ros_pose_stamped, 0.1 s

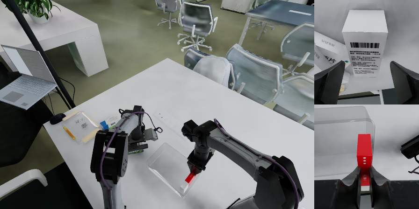R 178 -98 120, -8 -6 -99, -70 -71 10, 12. L 359 200 56, 4 1 -100, -99 -16 -4, 79. Camera -96 73 837, 70 -2 -72, -4 -100 -1
right_pose: {position: {x: 0.1782, y: -0.0982, z: 0.1203}, orientation: {x: 0.925, y: -0.377, z: -0.023, w: 0.044}}
right_gripper: {position: 0.0124}
left_pose: {position: {x: 0.3591, y: 0.2002, z: 0.0563}, orientation: {x: -0.761, y: 0.649, z: -0.010, w: 0.016}}
left_gripper: {position: 0.0787}

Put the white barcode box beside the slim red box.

right_pose: {position: {x: 0.1840, y: -0.0974, z: 0.1175}, orientation: {x: 0.925, y: -0.377, z: -0.015, w: 0.034}}
right_gripper: {position: 0.0056}
left_pose: {position: {x: 0.3625, y: 0.1971, z: 0.0443}, orientation: {x: -0.761, y: 0.649, z: 0.002, w: 0.003}}
left_gripper: {position: 0.0722}
